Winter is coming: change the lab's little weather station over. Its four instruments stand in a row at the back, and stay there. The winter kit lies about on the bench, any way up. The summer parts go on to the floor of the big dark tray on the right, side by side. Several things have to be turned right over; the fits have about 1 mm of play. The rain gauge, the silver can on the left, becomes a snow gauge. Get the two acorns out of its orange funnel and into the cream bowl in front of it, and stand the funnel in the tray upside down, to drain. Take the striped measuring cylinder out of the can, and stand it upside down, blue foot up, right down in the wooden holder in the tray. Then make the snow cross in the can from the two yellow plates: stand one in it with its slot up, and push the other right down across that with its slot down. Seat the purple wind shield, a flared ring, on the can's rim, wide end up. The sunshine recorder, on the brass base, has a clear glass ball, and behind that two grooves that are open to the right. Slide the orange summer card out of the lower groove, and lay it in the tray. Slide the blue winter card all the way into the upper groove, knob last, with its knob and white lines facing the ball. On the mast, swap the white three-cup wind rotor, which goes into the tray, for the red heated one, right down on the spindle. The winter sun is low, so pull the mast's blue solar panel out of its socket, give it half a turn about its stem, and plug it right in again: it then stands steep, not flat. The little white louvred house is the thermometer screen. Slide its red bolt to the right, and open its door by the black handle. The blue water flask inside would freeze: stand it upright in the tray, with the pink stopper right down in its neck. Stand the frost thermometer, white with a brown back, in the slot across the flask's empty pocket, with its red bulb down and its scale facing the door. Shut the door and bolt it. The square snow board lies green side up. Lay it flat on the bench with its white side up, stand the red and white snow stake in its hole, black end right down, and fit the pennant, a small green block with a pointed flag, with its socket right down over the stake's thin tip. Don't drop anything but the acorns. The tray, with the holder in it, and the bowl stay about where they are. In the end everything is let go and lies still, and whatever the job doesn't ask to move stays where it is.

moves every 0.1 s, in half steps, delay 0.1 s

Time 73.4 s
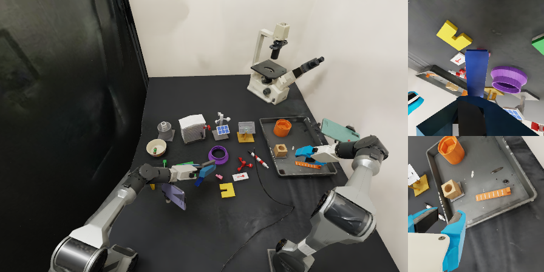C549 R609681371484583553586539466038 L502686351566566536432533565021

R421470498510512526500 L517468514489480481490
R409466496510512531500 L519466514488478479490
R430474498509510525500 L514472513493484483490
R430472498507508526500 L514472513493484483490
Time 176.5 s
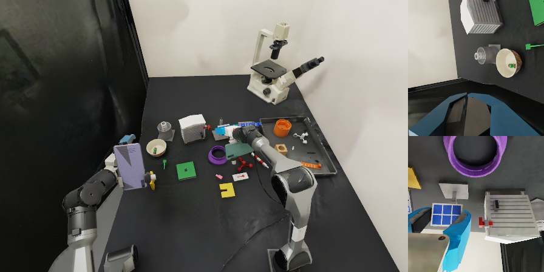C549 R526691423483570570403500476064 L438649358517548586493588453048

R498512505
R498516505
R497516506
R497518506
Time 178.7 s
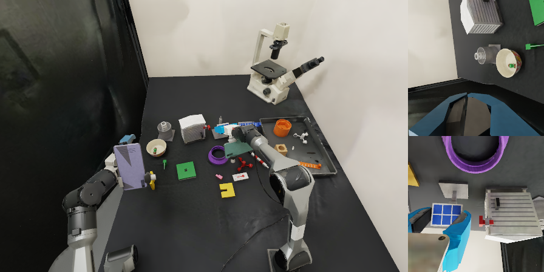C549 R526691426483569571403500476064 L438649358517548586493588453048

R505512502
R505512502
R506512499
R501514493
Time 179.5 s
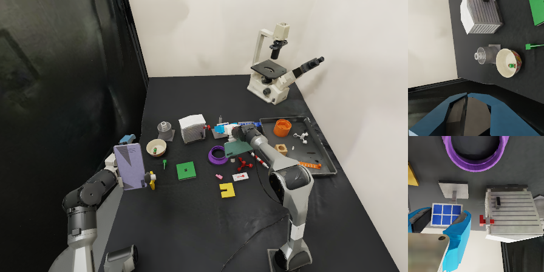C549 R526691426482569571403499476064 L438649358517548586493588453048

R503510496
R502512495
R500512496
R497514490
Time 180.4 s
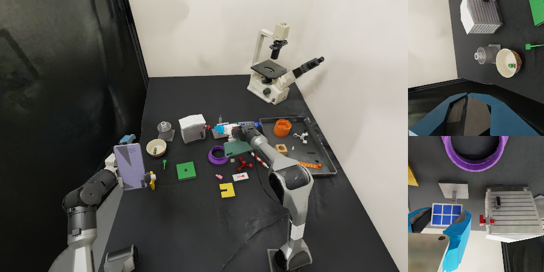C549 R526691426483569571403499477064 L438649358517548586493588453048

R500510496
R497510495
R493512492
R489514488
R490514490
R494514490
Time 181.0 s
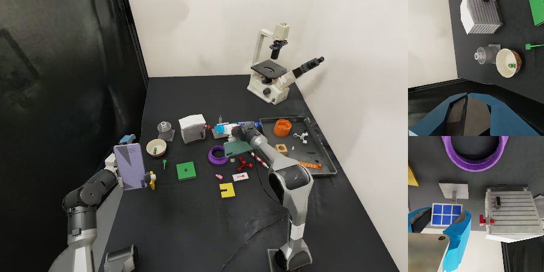C549 R526691426483569570403499477064 L438649358517548586493588453048

R496510493
R498508497
R498508497
R496508497
R493510492
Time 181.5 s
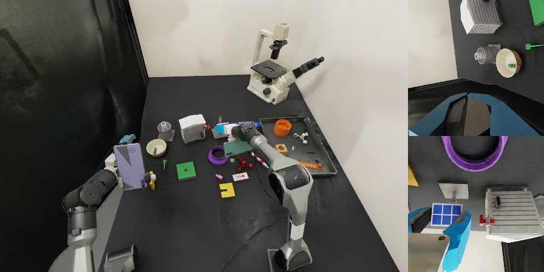C549 R526691426483569570403499477064 L438649358517548586493588453048

R494514490
R494514490
R495514491
R497512490
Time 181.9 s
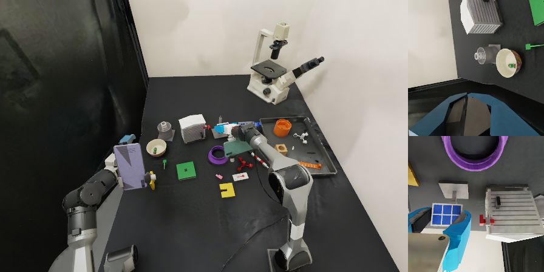C549 R526691427483569570403499477064 L438649358517548586493588453048

R502512492
R500512491
R497512490
R499514494
R498516497
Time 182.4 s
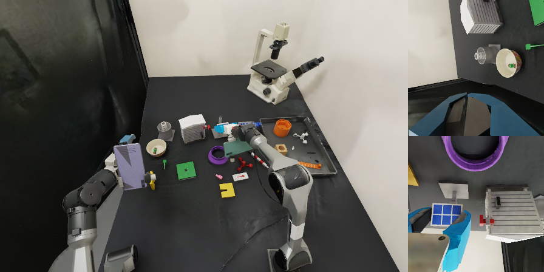C549 R526691427483569570403500477064 L438649358517548586493588453048

R497516499
R497518502
R498518501
R499518498
R498518497
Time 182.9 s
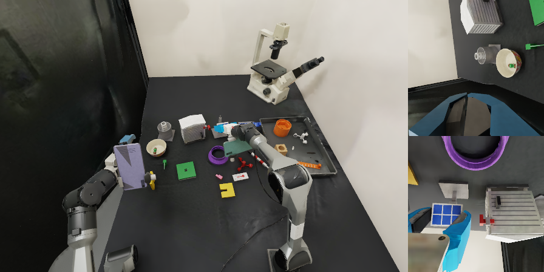C549 R525691427483569571403500476064 L438649358517548586493588453048

R498518497
R498518497
R500518496
R500518496
R500516496
R500516496
R499516494
R499516494
R500516496
R500516496
R499510494
R499504494498500501490
R499496494
R498490492500500500490
R499490487
R501490481
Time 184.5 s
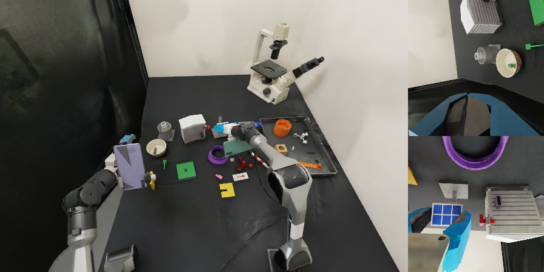C549 R525691427483569571403500476064 L438649358517548586493588453048

R499494478497500499490
R497494479
R497492483
R499492487
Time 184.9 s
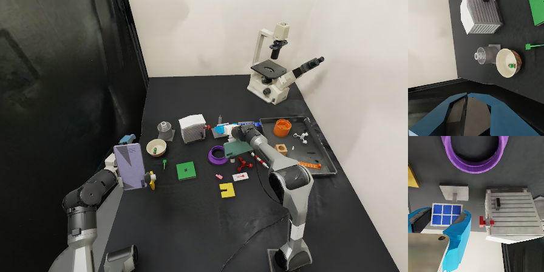C549 R526691426483570570403499477064 L438649358517548586493588453048

R499490489
R497488490
R497488490
R498486492
R498486492
R496486493
R498486492
R498486492
R498486492
R498486492
R496486493
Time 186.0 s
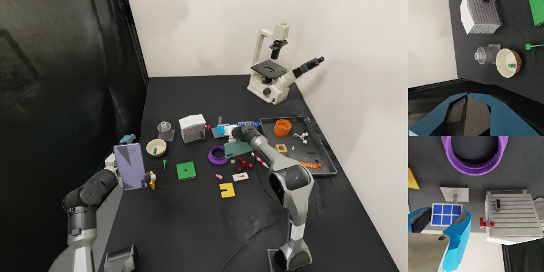C549 R526692425483570570403499477064 L438649358517548586493588453048

R496490493
R496498493
R499500494
R499502494
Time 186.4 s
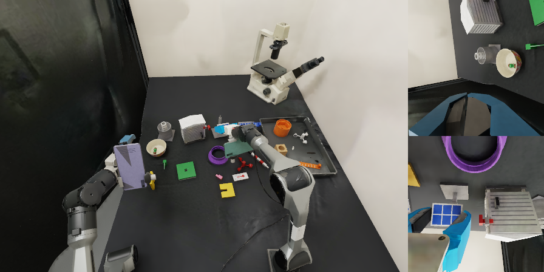C549 R526690425483569570403500477064 L438649358517548586493588453048

R499500494
R500500496
R500500496
R500500496
R500500496
R500500496
R500500496
R498502497
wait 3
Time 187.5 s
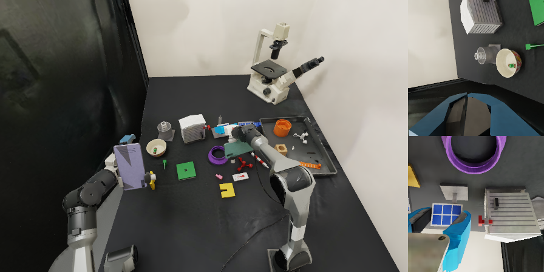C549 R526690424483569570403500477064 L438649358517548586493588453048

hold
R499502503
R500502504
R501502506
R500504509
R501504511
R500506512
R499506510
R498506508
R499506510
R500506512
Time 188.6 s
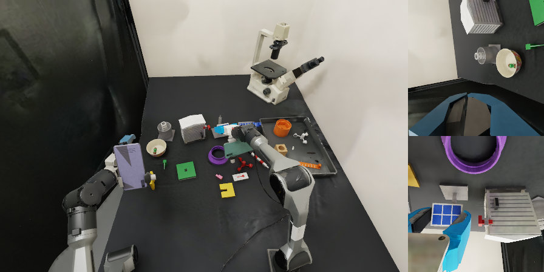C549 R526690425483569570403500477064 L438649358517548586493588453048

R500508512
R497510511
R497510511
R498510513
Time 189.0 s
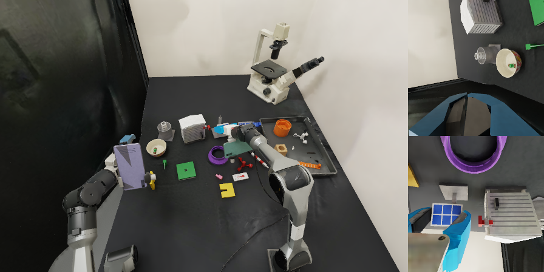C549 R525691425483570570403500477064 L438649358517548586493588453048

R498508513
R496508514
R497508515
R497508515
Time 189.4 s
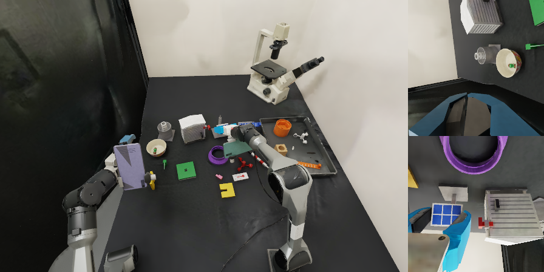C549 R525692426483570570403500477064 L438649358517548586493588453048

R499506514
R498508513
R500508512
R499508510
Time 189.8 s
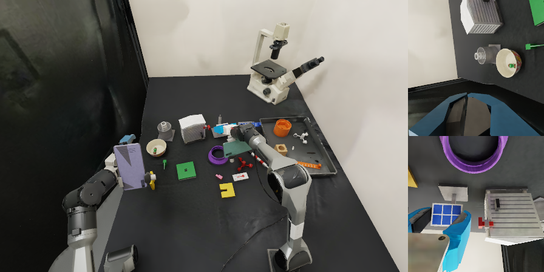C549 R525692426483570570403500477064 L438649358517548586493588453048

R499506510
R500506512
R499508510
R499508510
R499508510
R499508510
R499508510
R499508510
R499508510
R499508507
R501508506
R502506503
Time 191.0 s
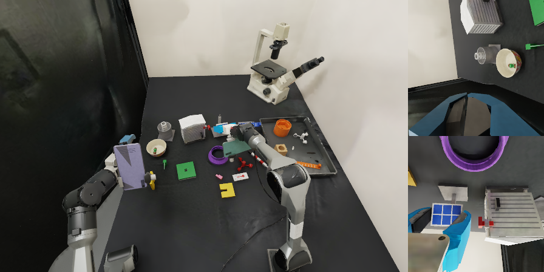C549 R525692428483569570403500476064 L438649358517548586493588453048

R503506501
R503506501
R504508500
R504506500
R503506501
R503508501
R504508500
R504506500
R501510502497500499490
R500512504
R501514506
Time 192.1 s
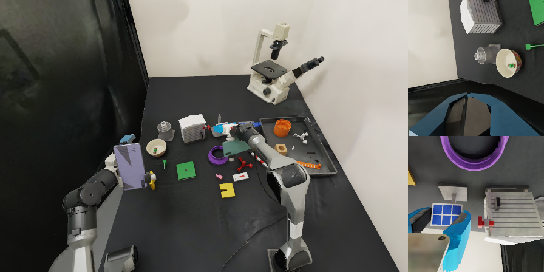C549 R524692428483569570403501476064 L438649358517548586493588453048

R502518503
R502518503
R502520503
R503520501
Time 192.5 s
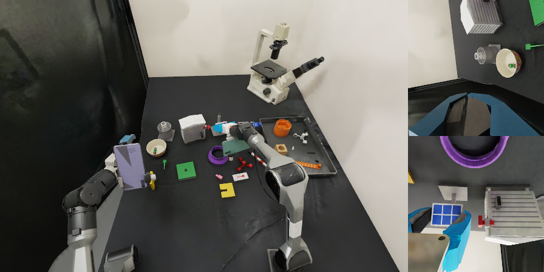C549 R524692430483568571403501476064 L438649358517548586493588453048

R503520498494500501490
R504520495494500501490
R506520494493502499490
R505520493495502498490
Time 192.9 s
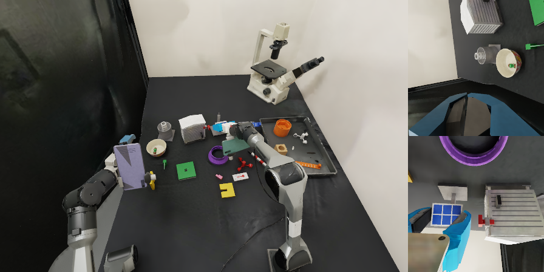C549 R523692431482568571403500475064 L438649358517548586493588453048

R505522493495502498490
R505520493495502498490
R505520493
R505522493
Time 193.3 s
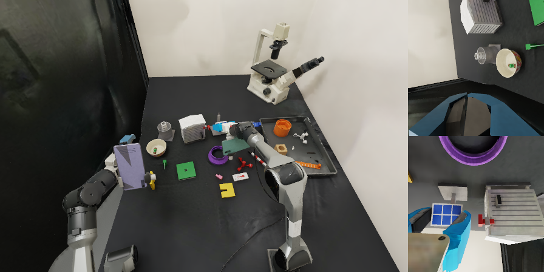C549 R523692431482568571403500476064 L438649358517548586493588453048

R505520493
R505520493
R505522493
R505520493
R504514491
R502506492497500499490
R501500493498500501490
R499492494501500502490
R501490493
R502486492500502500490
R503486494497502499490
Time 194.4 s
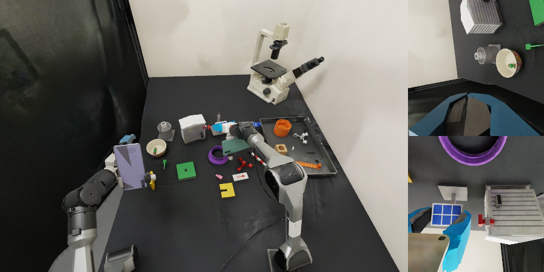C549 R523692431482568571403500476064 L438649358517548586493588453048

R504486495496502497490
R505484497
R503488498
R503494496
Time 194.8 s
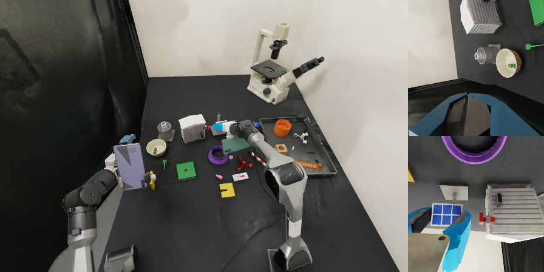C549 R524691431483569570403500476064 L438649358517548586493588453048

R503496496
R503496496
R503494496
R503494496
R503494496
R501494497
R501494497
R501494497
R501492497
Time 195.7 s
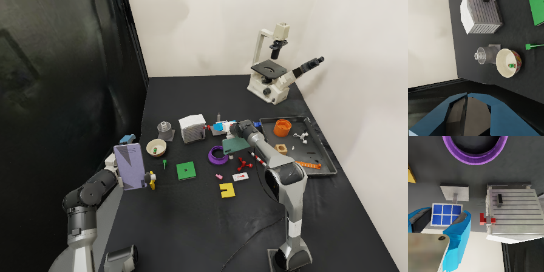C549 R524691430484570570403500477064 L438649358517548586493588453048

R499492498
R499492498
R499492498
R499492498
R499492498
R499492498
R500492500
R500492500
R500492500
R500492500
R500492500
R500494500
R500494500
R500494500
R500494500
R500494500
R500494500
R500494500
R500496500
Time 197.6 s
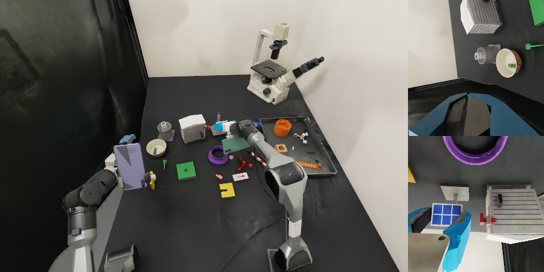C549 R525691430484570570403500477064 L438649358517548586493588453048

hold
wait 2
R499502503
R496502505
R495502507
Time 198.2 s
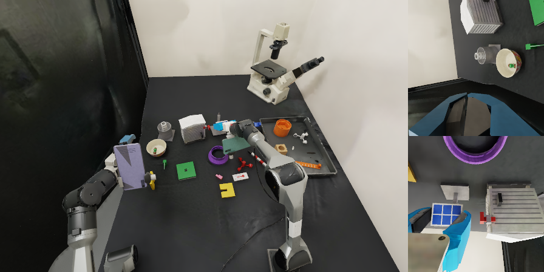C549 R524690430484570570403500477064 L438649358517548586493588453048

R495506507
R497512504
R498518501
R499522498
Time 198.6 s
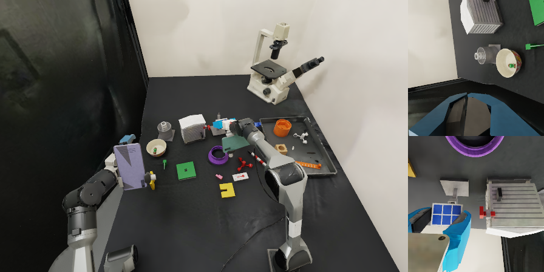C549 R524688431483568571403500477064 L438649358517548586493588453048

R499520498
R499520498
R499520498
R500520500
R500520500
R499520498
R499520498
R500520500
R500520500
R500520500
R500520500
R500520500
R499516498
R499508498
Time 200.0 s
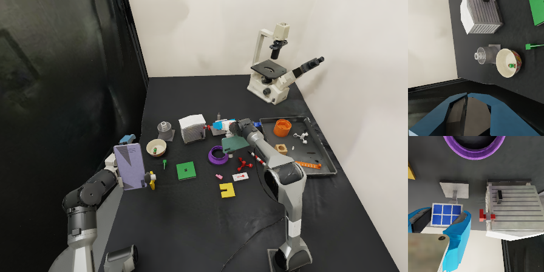C549 R524690431484569570403501477064 L438649358517548586493588453048

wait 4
R501502502
R502504503
R503506505
R501506506
R499504507
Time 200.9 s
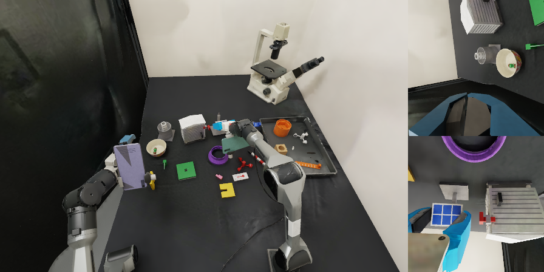C549 R524691431484570570403501477064 L438649358517548586493588453048

R499502507
R499502507
R500502509
R500504509
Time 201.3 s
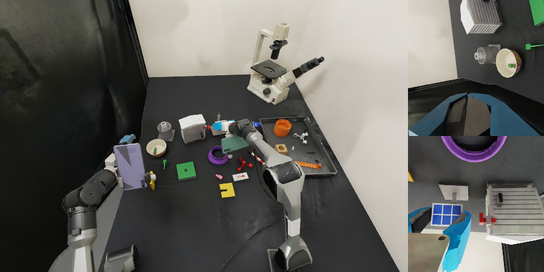C549 R524692432484570570403501477064 L438649358517548586493588453048

R500506509
R499508510
R499508510
R499506507
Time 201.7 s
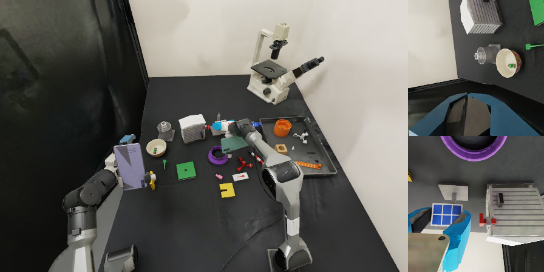C549 R523693433484570570403501477064 L438649358517548586493588453048

R501502506
R502502503
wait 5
R498504505
R498506508498500501490
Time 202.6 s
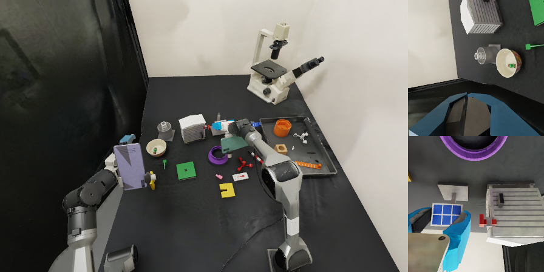C549 R523693433484570570403501477064 L438649358517548586493588453048

R496506509
R498508508
R498506505
R498506505
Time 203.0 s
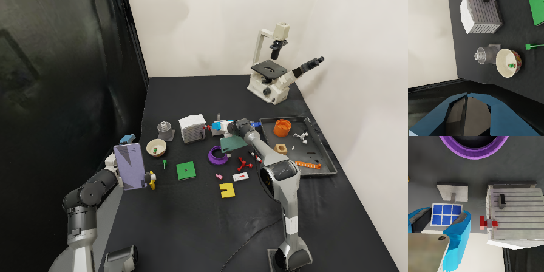C549 R523694435484570570403501477064 L438649358517548586493588453048

R499504503
R501504502
R500504500
R500504500
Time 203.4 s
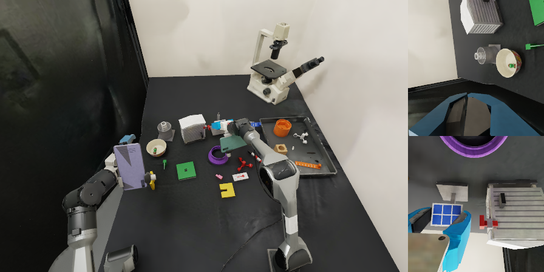C549 R522694436484570570403500477064 L438649358517548586493588453048

R502504499
hold
R502504499
R502504499
R502504499
R502504499
R502504499
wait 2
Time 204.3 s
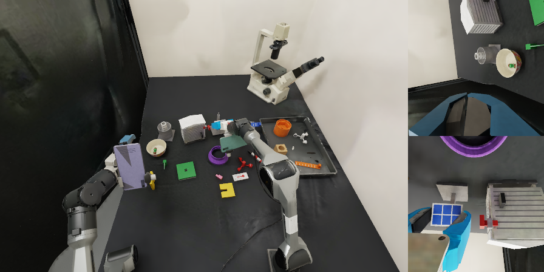C549 R522694436483570570403500477064 L438649358517548586493588453048

R502504499500500500525
R502504499500500500525
R504494491500500500515
R506484483
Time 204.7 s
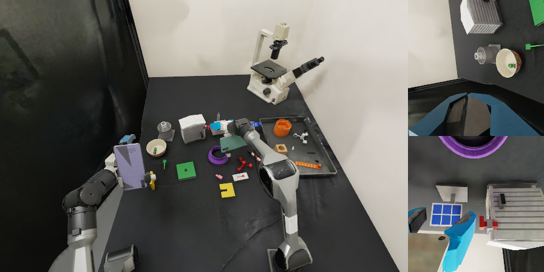C549 R522695436483570569403500476086 L438649358517548586493588453048

R510472472
R510456465
R508448466
R507450464
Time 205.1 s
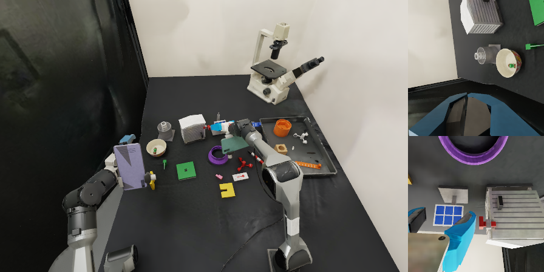C549 R523693432483571569403500476087 L438649358517548586493588453048

R506466474
R502482483
R500492488
R499494489
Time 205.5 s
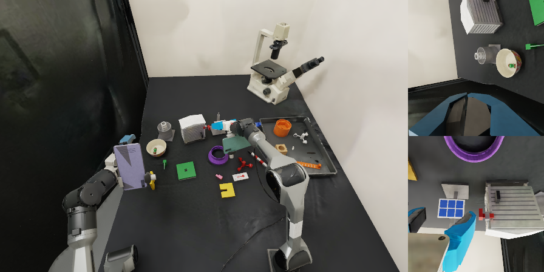C549 R524688429483570569403500476087 L438649358517548586493588453048

R500494491
R500492491
R500490491
R498490492
R498490492
R498490492
R499490494
R501490493
R501490493
R499476489
R497464486
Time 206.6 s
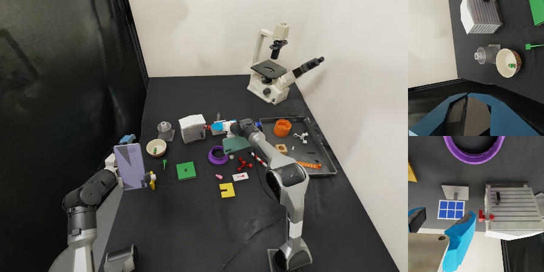C549 R524689429483570569403500476087 L438649358517548586493588453048

R494454497503502501500
R492446511507502501500
R493450516507502501500
R493464513506502499500
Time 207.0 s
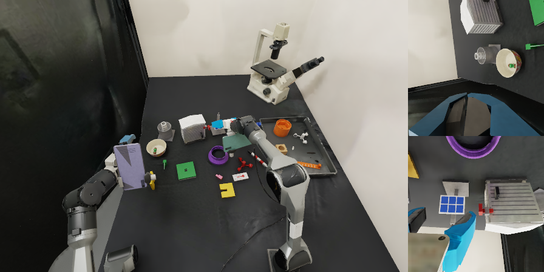C549 R524684429483570570403500477087 L438649358517548586493588453048

R495480507503500498492
R497488506502500499492
R497488506502500499485
R495484507502500499485
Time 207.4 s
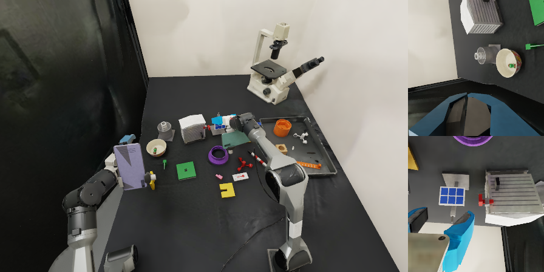C549 R524680431484568571402500478080 L438649358517548586493588453048

R496484509502500499485
R497486511502502499485
R497492511502502499485
R497496511503500498489
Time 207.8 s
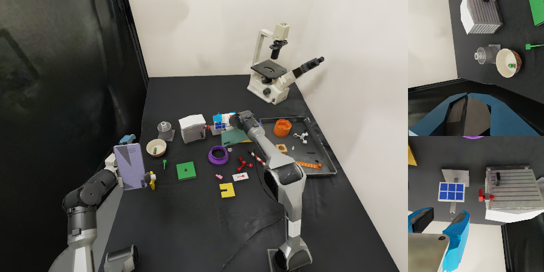C549 R523678434484568572402500478054 L438649358517548586493588453048

R496500509503500498495
R495500512
R494494510
R495488507
